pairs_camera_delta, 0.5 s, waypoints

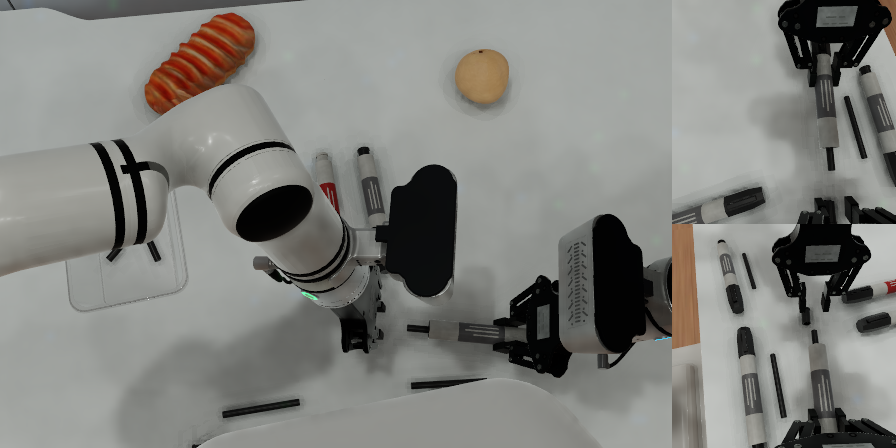R 165 107 736, -50 28 82, 10 -92 37, 19. L 36 92 737, 26 37 89, -10 93 -36, 22. Camera 774, 0 -37 -93

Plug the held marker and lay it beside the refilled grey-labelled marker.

R: rotation rx=+0.0 ry=+0.1 rz=+0.0 grip=-19 | L: position x=-39 y=+0 z=+5 rotation rx=-0.1 ry=+0.2 rz=+0.2 grip=+1
